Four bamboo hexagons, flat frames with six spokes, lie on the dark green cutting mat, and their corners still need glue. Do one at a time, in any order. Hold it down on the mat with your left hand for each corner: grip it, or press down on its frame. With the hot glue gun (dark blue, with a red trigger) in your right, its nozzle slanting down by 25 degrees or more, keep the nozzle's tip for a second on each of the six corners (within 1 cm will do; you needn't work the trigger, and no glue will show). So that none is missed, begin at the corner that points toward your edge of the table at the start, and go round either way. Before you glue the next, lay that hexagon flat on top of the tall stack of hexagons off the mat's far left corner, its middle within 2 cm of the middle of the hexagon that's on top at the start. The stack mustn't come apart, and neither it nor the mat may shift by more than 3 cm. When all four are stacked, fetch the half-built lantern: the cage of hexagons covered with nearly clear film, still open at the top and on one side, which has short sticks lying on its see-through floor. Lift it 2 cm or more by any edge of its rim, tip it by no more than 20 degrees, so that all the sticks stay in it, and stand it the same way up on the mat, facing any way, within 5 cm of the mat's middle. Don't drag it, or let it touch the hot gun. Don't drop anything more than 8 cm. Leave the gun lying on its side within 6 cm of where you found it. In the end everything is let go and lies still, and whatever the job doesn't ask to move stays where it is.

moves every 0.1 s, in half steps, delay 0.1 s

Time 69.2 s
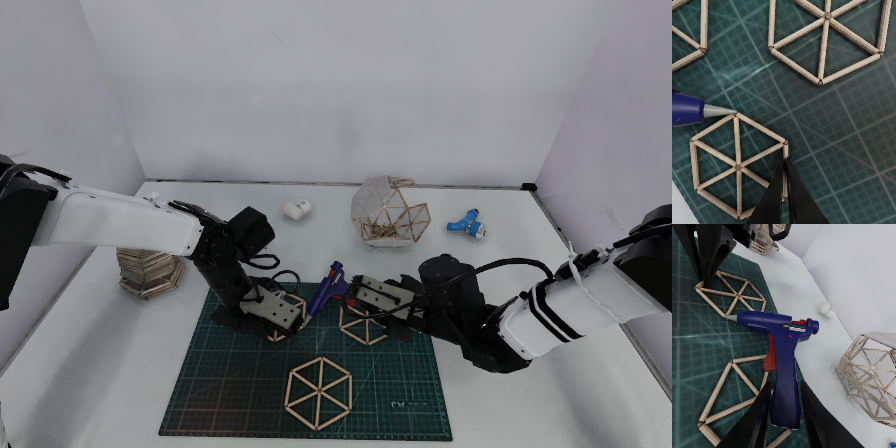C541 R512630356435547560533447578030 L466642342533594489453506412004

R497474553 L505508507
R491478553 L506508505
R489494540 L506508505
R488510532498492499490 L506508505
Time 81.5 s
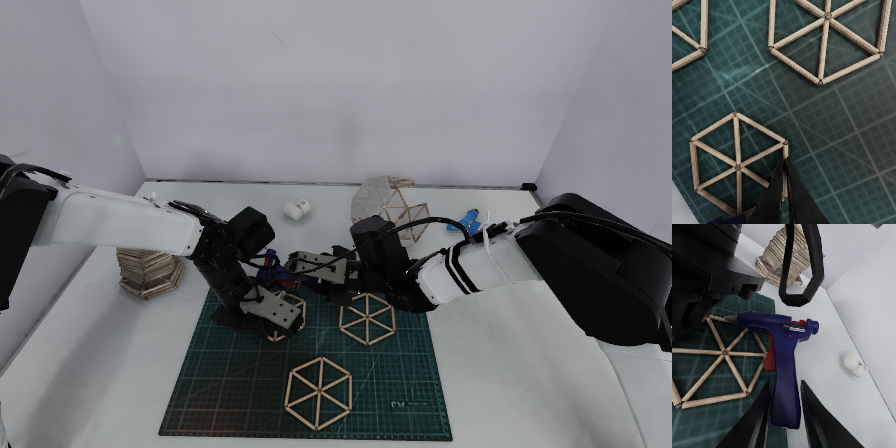C541 R482630368419546538510448585030 L466642342533594489453506412004

R503496479500490500490 L506508505
R504494483500492500490 L506508505
R506494484 L506508505
R506496487 L506508505
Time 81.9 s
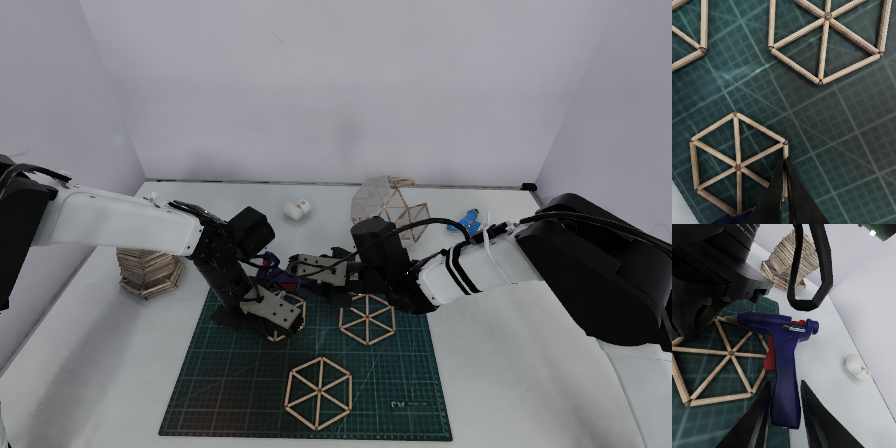C541 R481630366418545536508447585030 L466642342533594489453506412004

R508496488 L505508507
R508494488 L505508507
R506496490 L505508507
R507496492 L506508505
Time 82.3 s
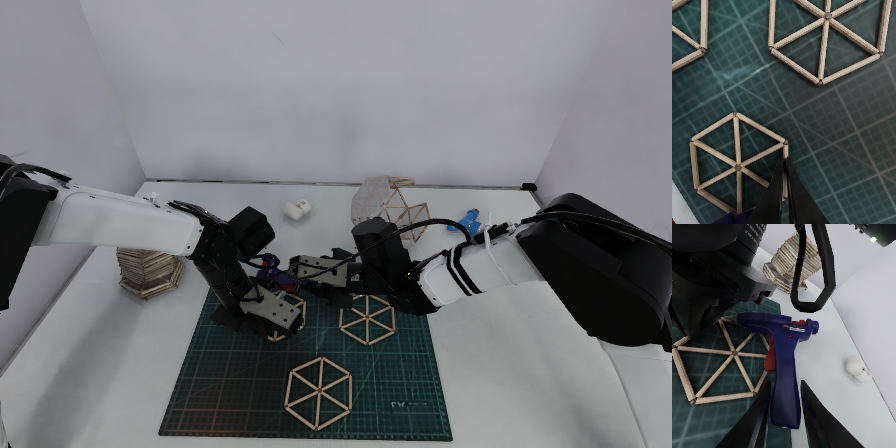C541 R482630365418545534507447585030 L466642342533594489453506412004

R503498497 L506508505
L506508505
L506508505
L506508505
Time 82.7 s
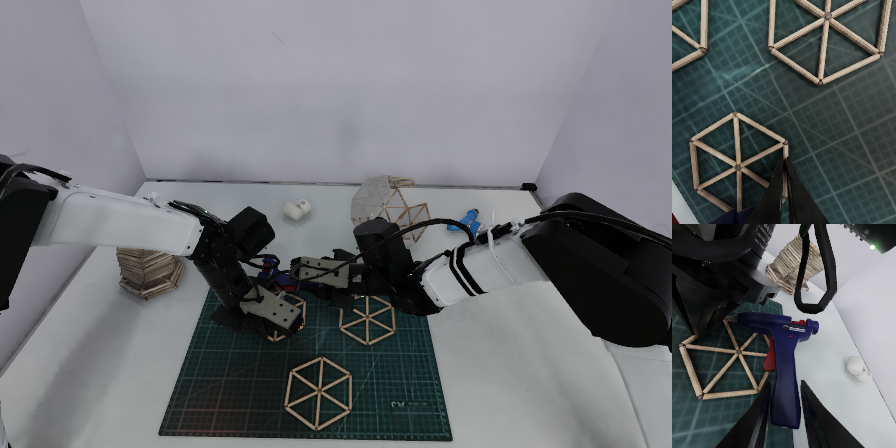C541 R482630364417545534506448585030 L466642342533594489453506412004

L505508507
L505508507
L505508507
L506508505
L506508505
L506508505
L505508507
L505508507
R504494517 L505508507
R509488529 L506508505
R518478550 L506508505
R526466568 L506508505
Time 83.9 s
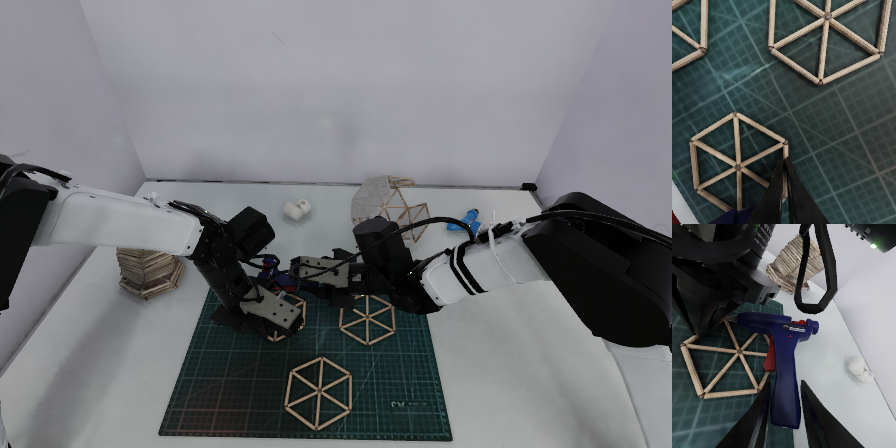C541 R482630365418547533505449586030 L466642342533594489453506412004

R544452559 L506508505
R554442539 L505508507
R559444496 L505508507
R559444469503494503490 L505508507
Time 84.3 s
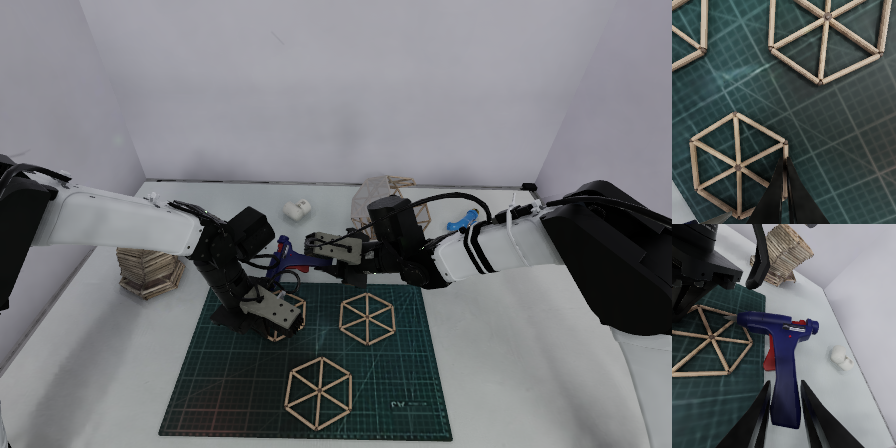C541 R490623374419547536508448585030 L466642342533594489453506412004

R560462449502492504490 L506508505
R563480446500494503490 L506508505
R565496443 L506508505
R563498446 L506508505
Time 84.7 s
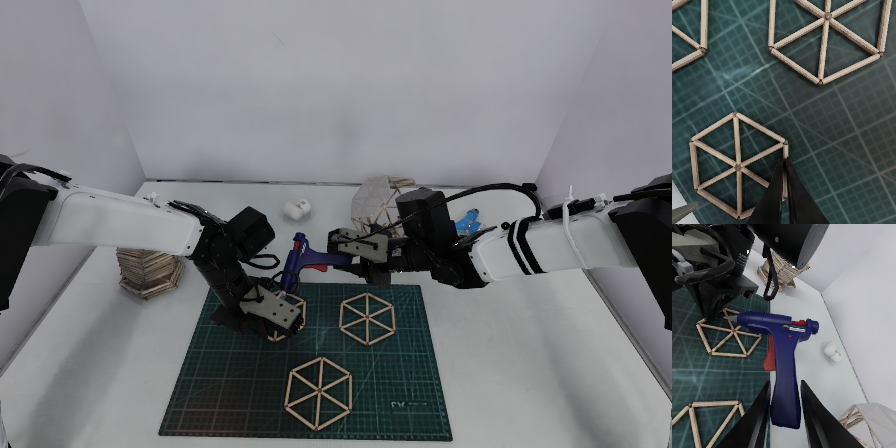C541 R501618365419548534506450586030 L466642342533594489453506412004

R559492448506496505490 L506494505
R555484449509496508490 L505480507
R556484451509496508490 L503454508
R556486451509496508490 L501428508
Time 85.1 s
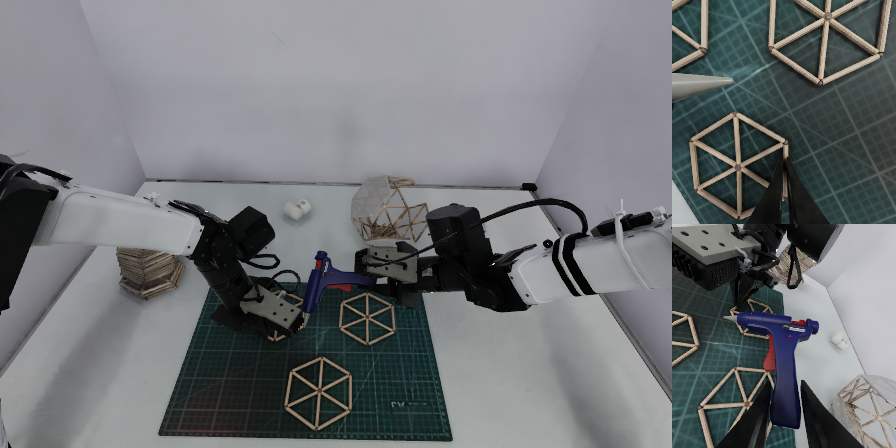C541 R511618355420549534506450587030 L467642342533594489453506412004

R556488451506496508490 L493408508500498497500
R557490449506496508490 L485396508500496497500
R556496445505496507490 L470390511500492494500
R554500444506496505490 L459388517500488494500
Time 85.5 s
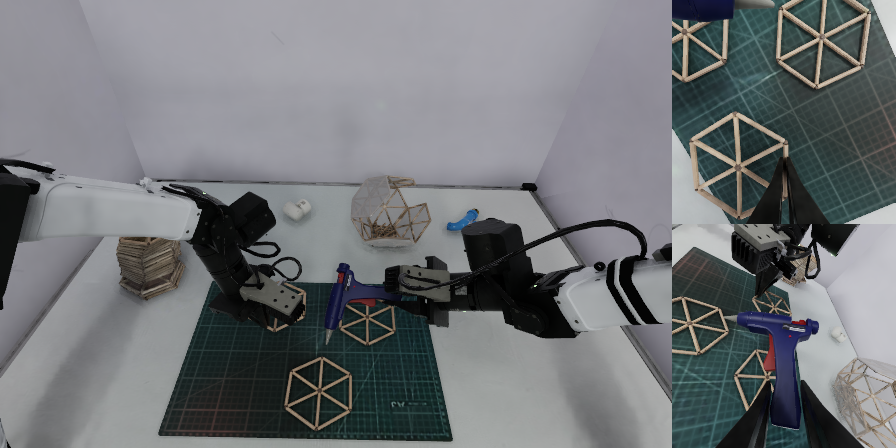C541 R521617346419548534507450586030 L466632343532594488454505411004

R550510443506496505490 L450392518500486494500
R547520443505496504490 L450398515498486493500
R530518462503496505490 L453398512498488493500
R514510483503496505490 L454398510497488492500
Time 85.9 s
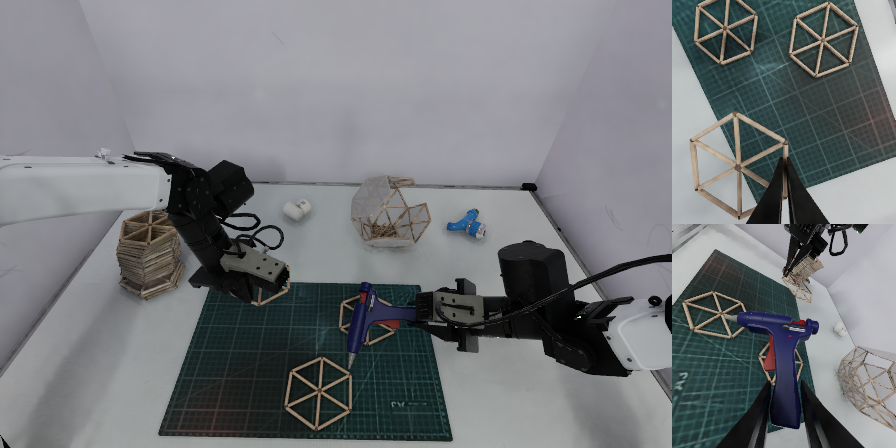C541 R529619336419548534507449586030 L458621348533594491463504407004

R500498500505496507490 L468418504498494493500
R498496506506496505490 L470422501498494493500
R497500503505496504490 L471428496498496493500
L472426499499496492500
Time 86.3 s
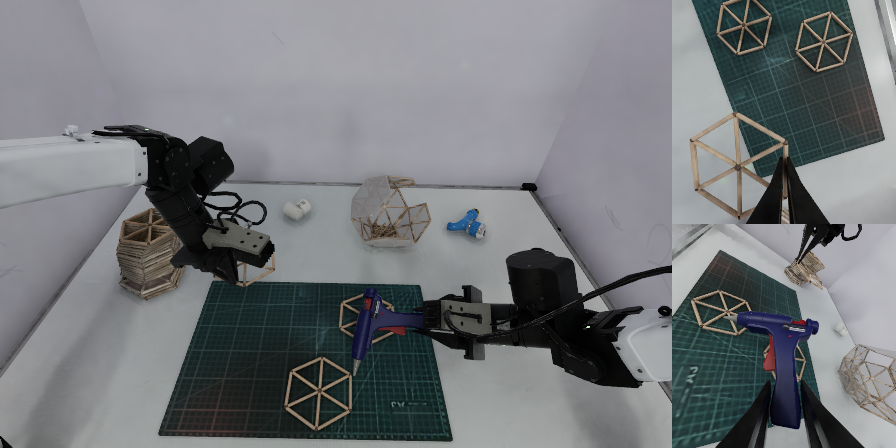C541 R529619336418546535507448585030 L454614350534594491469502405004

R499504502 L479434500502498491500
R500510500 L481438497502500491500
R500514497 L485442495504500493500
R501514498 L487442497505500491500
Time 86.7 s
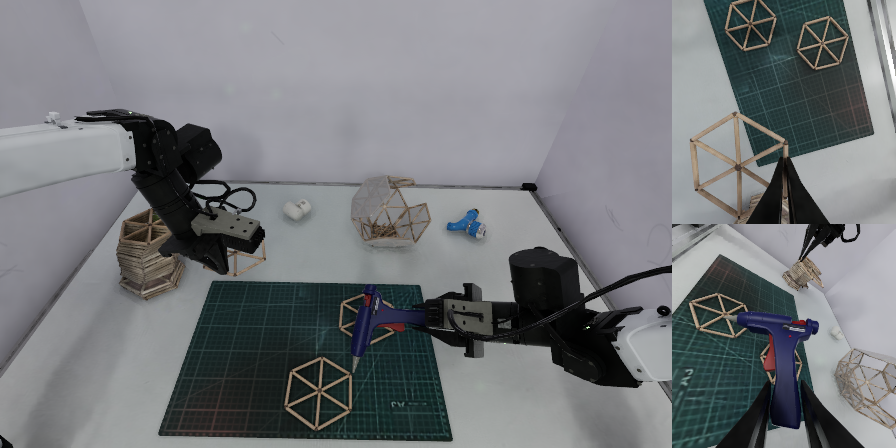C541 R529618336417544534507446584030 L451610351534593491472501404004

R501508498 L486442498505500491500
L487444499505500491500
L487442499505500491500
L489446498505500491500
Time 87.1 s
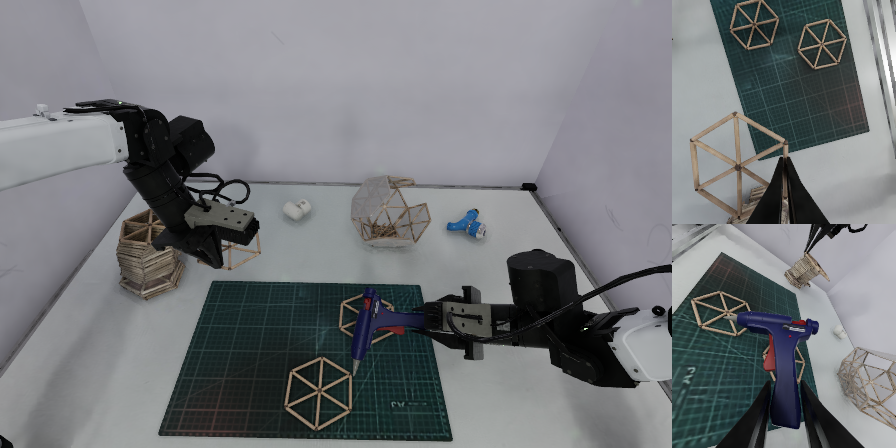C541 R529619336417544534506447585030 L449607352535593492474501403004

L490450496505500491500
L494454495505502491500
L497456495505502491500
L498458496507504492500
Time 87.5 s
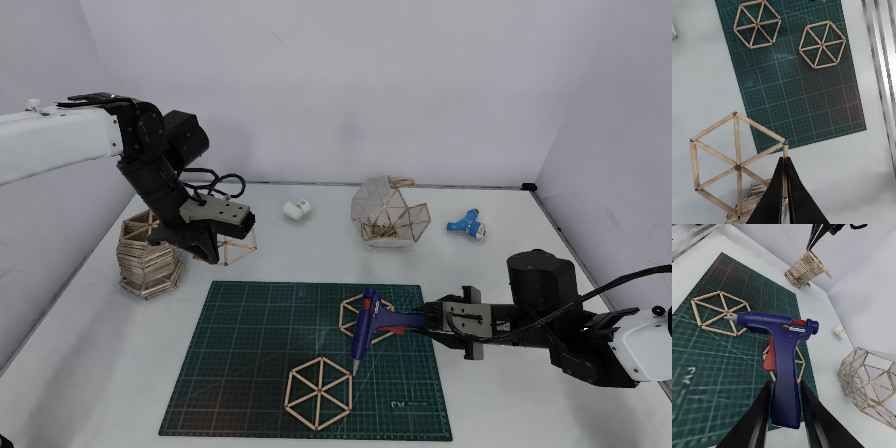C541 R529619336417544534506447585030 L448605352535593492475501403004

L498460496507504492500
L498462496507504492500
L498464496507504492500
L498466496507502492500
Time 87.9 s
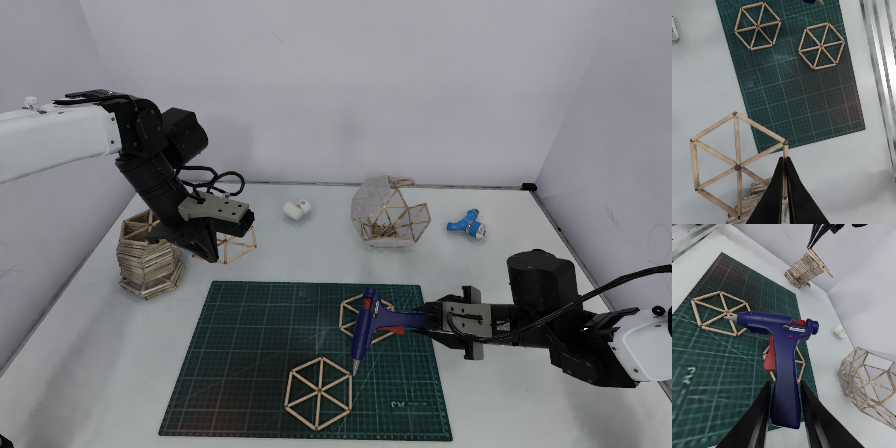C541 R529619336417544534506447585030 L447604353536593492475502403004

L498474496505502494500
L501488496
hold
L502508501
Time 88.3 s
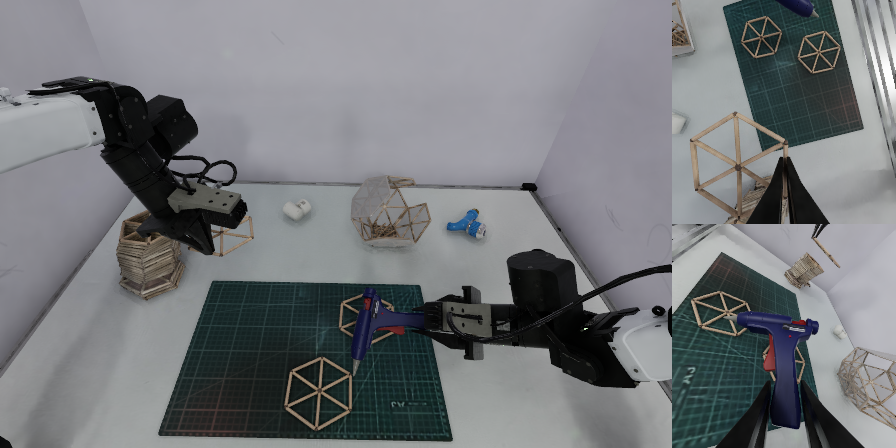C541 R529619336417544534506447585030 L447599352539592494474505404004

L502508501
L502508501
L502508501
L502508501
L500508503
L502508501
L502506501
L502506501
L502506501
L502506501
L502506501
hold
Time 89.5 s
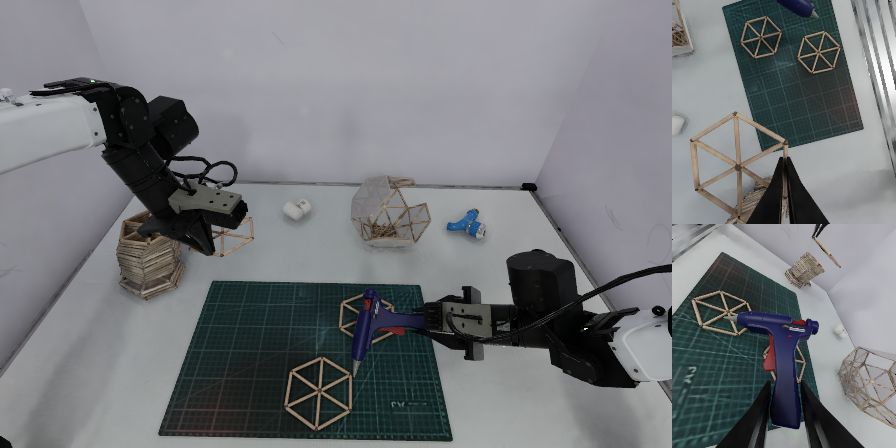C541 R529619336417545534506447585030 L447600352539592494474505404004

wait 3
L485500505
L471500512499498502500
L449500519497496500500
L428498528
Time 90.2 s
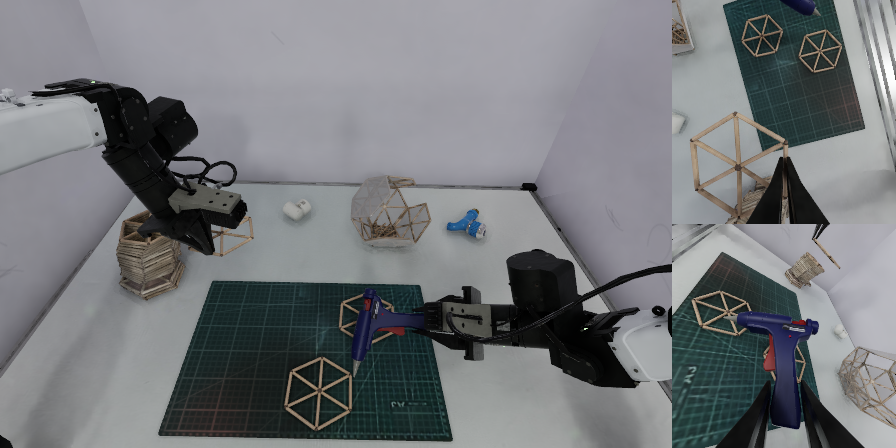C541 R529619336417545534506447585030 L445601353539592494475504403004

L420494531498496499500
L423488531
L427488526500500497500
L427488524
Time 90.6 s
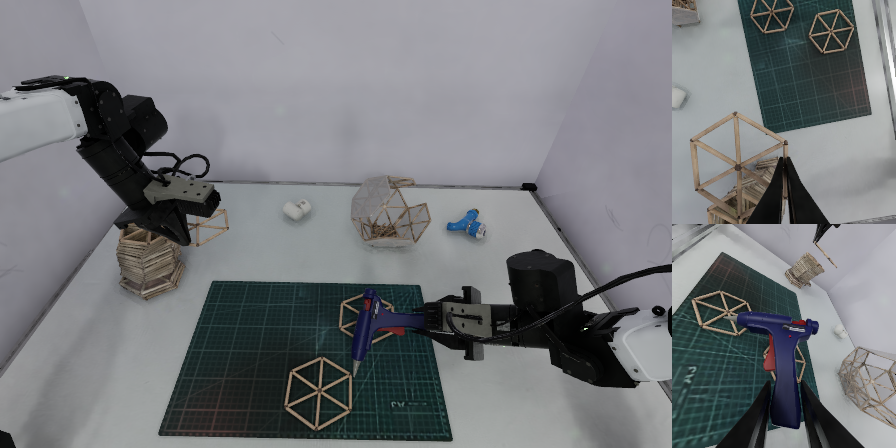C541 R529619336417545534506447585030 L432601360538592496481504402004

L425490522498502496500
L425490522498502496500
L425490522497500497500
L426488521
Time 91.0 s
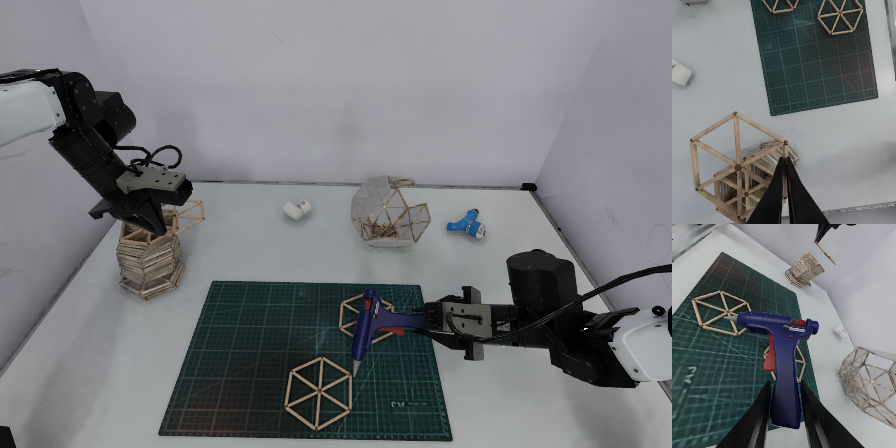C541 R529619336417545534506447585030 L420601366539592498484504401004

L428490519497500497500
L426492518
L445516508
L463540500
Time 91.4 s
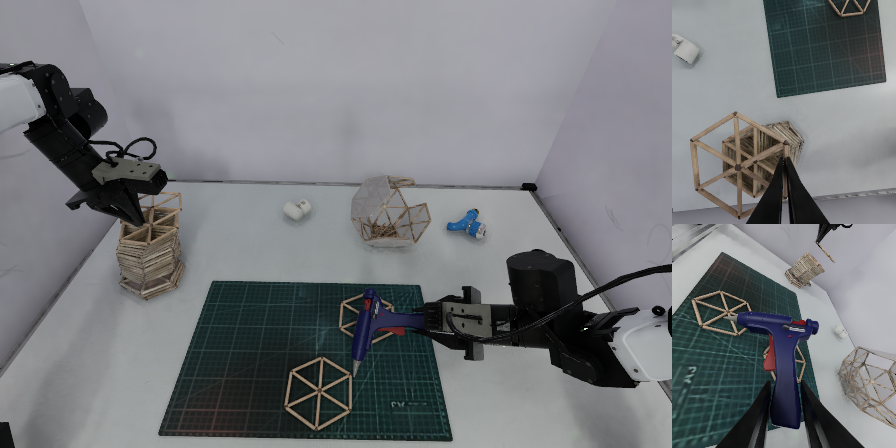C541 R529619336417545534506447585030 L408602372539592499486505401004

L485542490497504497500
L495538490
L496524499
L497518500
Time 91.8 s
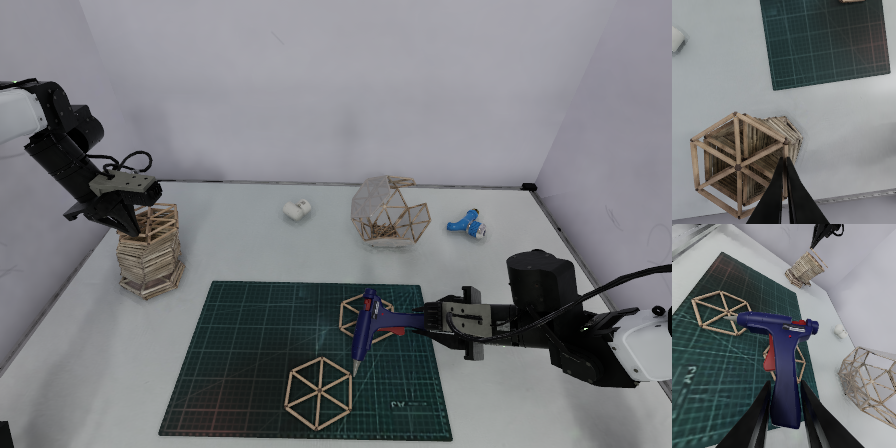C541 R529619336417545534506447585030 L407609371539592496485502401004

L497510497
L497502495
L497494495
L497494492
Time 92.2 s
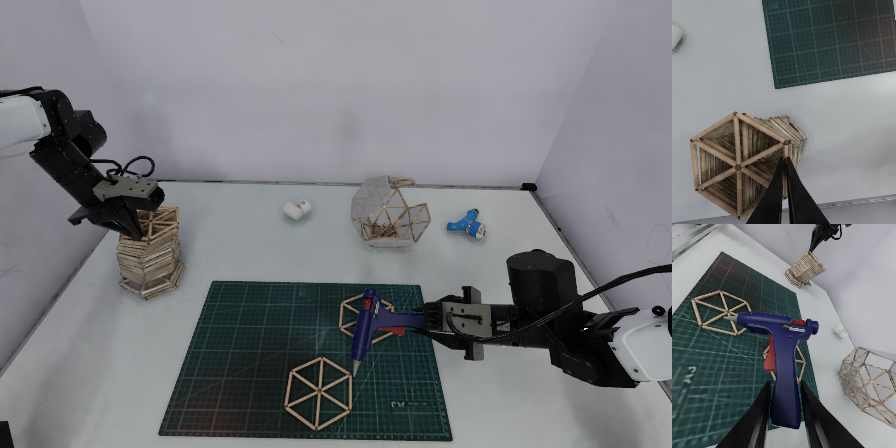C541 R529619336417545534506447585030 L407611372539592497485503401004

L498494490
L498494490
L498492490500502497515
L499492492498502499515
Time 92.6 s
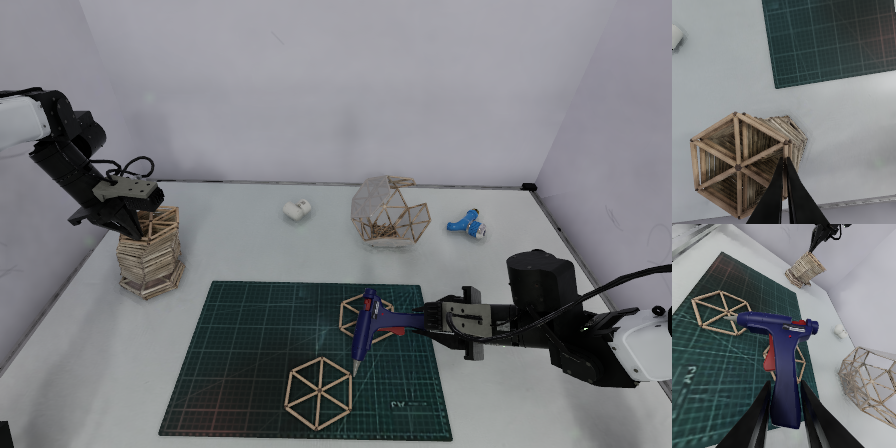C541 R529619336417545534506447585030 L406611372540592497485504401007

L499492492498500499512
L501492493
L501492496
L501492496
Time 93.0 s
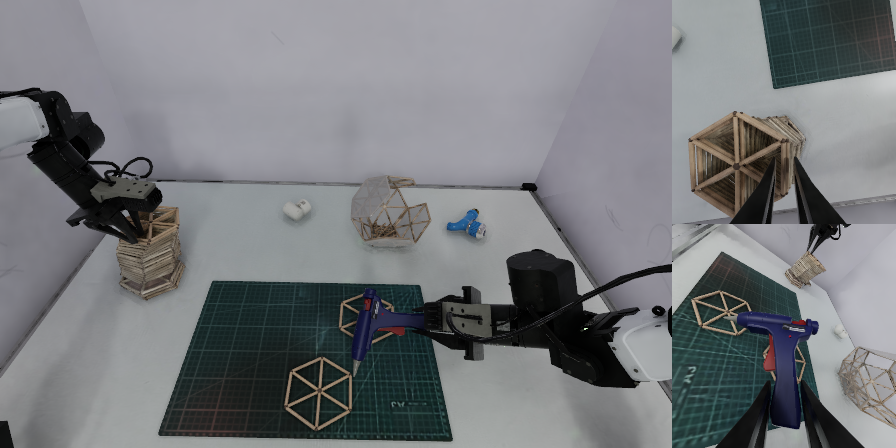C541 R529619336417545534506447585030 L406611371540591496484503401019

L500490497
L500488500
L500476500
L500462503
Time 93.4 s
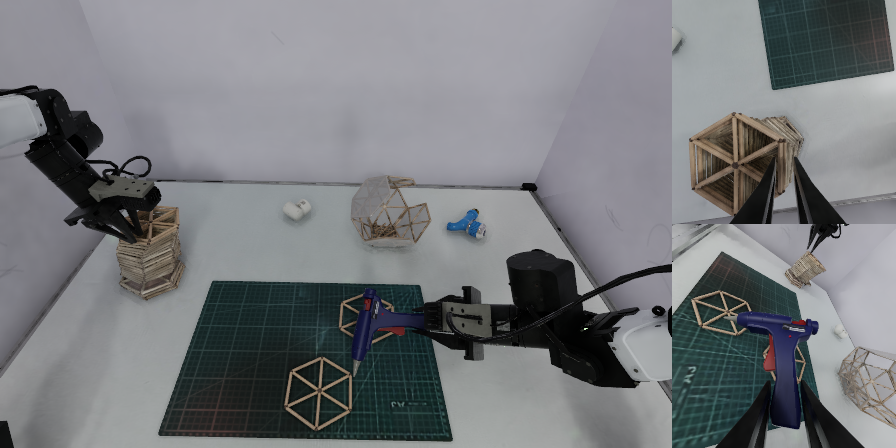C541 R529619336417545534506447585030 L406610370541591495485502401019

L515442495504504501500
L530428484507510501500
L554446462506516500500
L570462450507520501500
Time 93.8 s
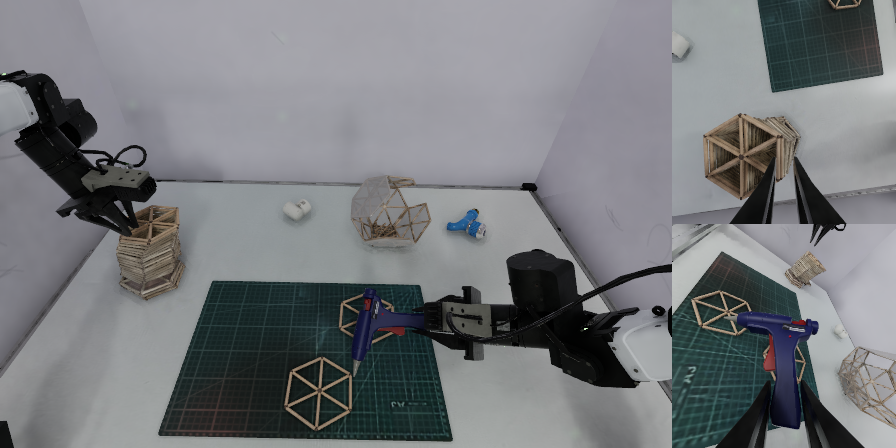C541 R529619336417545534506447585030 L408602368540591496483503402019

L580480445507522501500
L580500445507520501500
L576508455507518501500
L574512464510516501500
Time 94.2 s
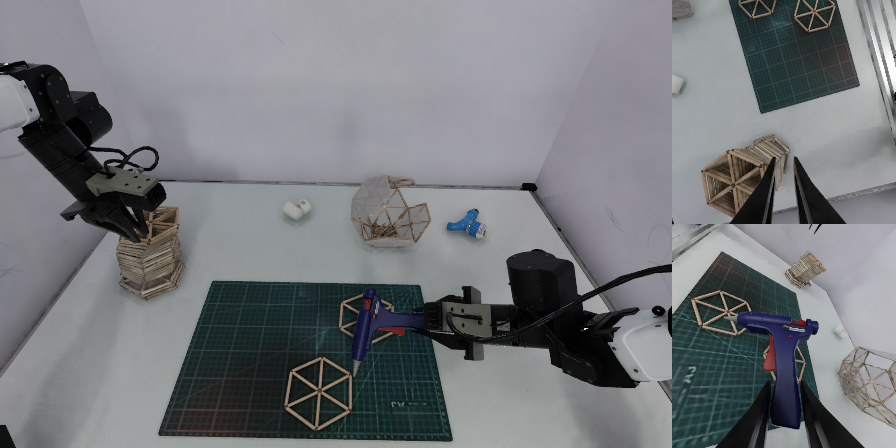C541 R529619336417545534506447585030 L420599356540592493470506405019

L573514468510512501500
L574518466510510501500
L573520468509508502500
L574526469507506501500
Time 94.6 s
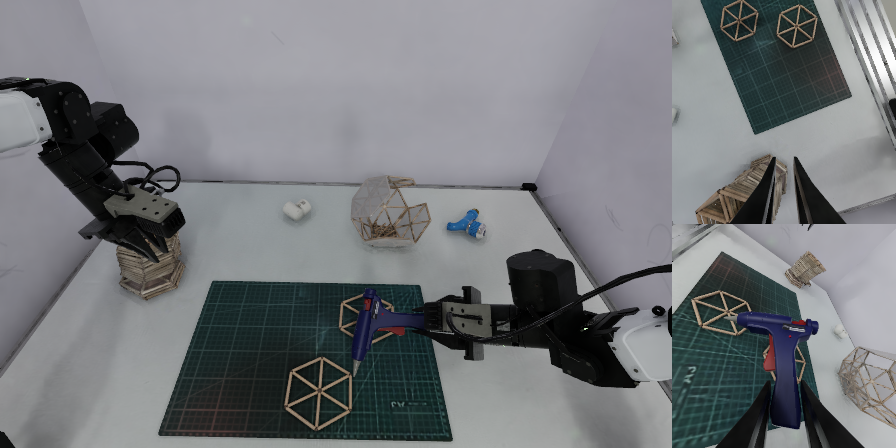C541 R529619336417545534506447585030 L431600346539592491460508409019

L573532471507502501500
L570536471507500501500
L570536474509498502500
L572536475510498501500
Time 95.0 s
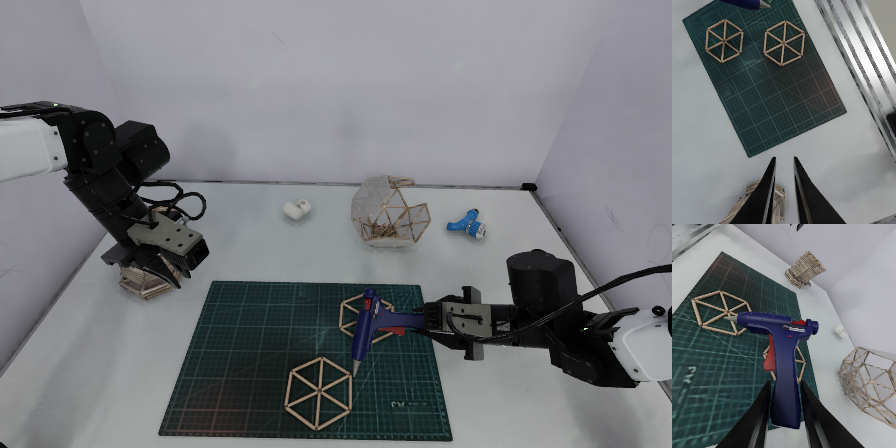C541 R529619336417545534506447585030 L442604337539592489455508411019

L572538478509496502500
L571540477509496502500
L571540479510494504500
L571540479510494504500
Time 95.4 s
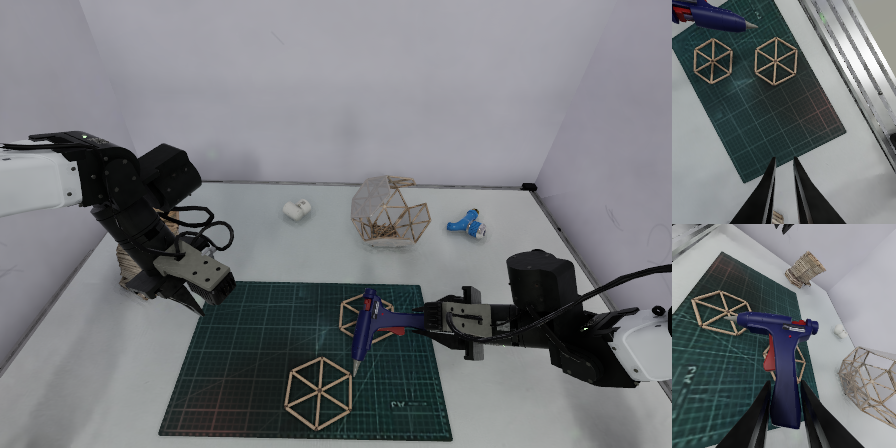C541 R529619336417545534506447585030 L452610329538591487451508413019

L572538481511494502500
L575538481511494502500
L574538479513494501500
L577538479513494501500
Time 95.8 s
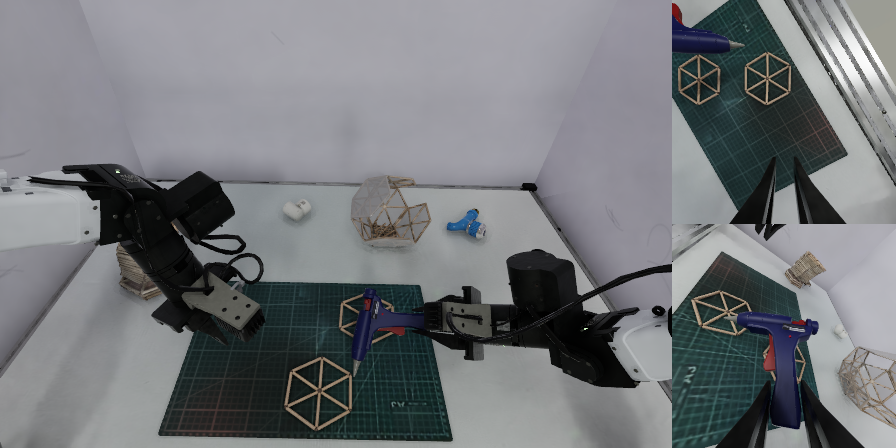C541 R529619336417545534506447585030 L462615320537592487448509415019

L578540478513492501500
L578540480511492499500
L581544477510492501500
L579550479510492501500
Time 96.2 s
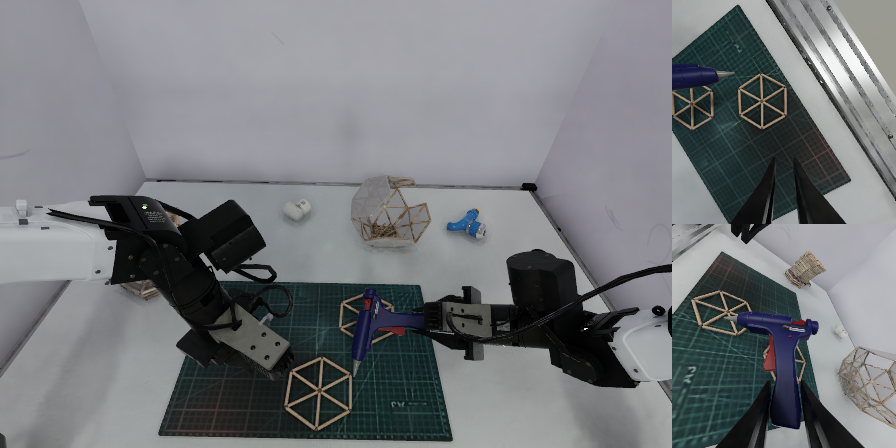C541 R529619336417545534506447585030 L472618313538592488446511417019

L575552481509492502500
L560544492509492502500
L550544501507490501500
L542544507508490499500
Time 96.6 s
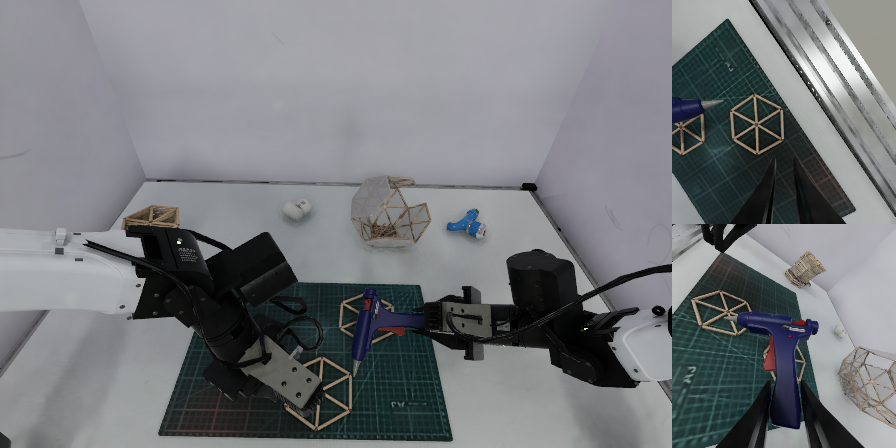C541 R529619336417545534506447585030 L480623307536592488445511417019

L539546507508492499500
L534546506507494501500
L532542506507494501500
L529538509508494499500
